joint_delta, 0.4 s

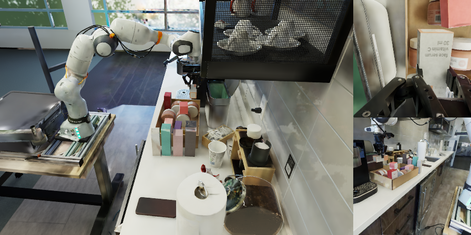R joints 7 28 12 -81 -8 110 -71, 678 193 210, 2 -2 -100, -100 0 -2, 35. Camera 729 -1108 862, -10 83 -55, 99 12 0

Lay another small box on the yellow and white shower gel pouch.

R445466496466525492428465
